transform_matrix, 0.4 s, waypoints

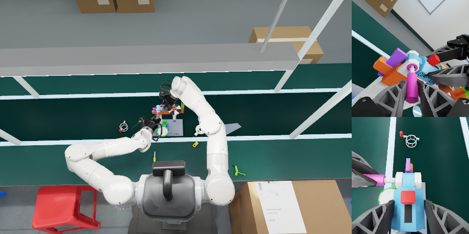R 563 42 292, -1 49 -87, 100 0 -1, 38. L 505 84 288, 88 -33 -33, 1 -71 71, 14. Camera -152 -30 1395, 50 0 -86, -2 -100 -1
right matrix: 0.006 1.000 -0.010 0.563 0.874 -0.001 0.485 0.042 0.485 -0.012 -0.874 0.292; gripper: 0.038
left matrix: 0.467 0.006 0.884 0.505 0.627 -0.708 -0.326 0.084 0.624 0.706 -0.334 0.288; gripper: 0.014

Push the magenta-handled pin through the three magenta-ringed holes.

right matrix: 0.003 1.000 -0.005 0.563 0.880 0.000 0.475 0.043 0.475 -0.006 -0.880 0.291; gripper: 0.000
left matrix: 0.470 0.006 0.883 0.511 0.625 -0.708 -0.328 0.084 0.623 0.706 -0.337 0.288; gripper: 0.000
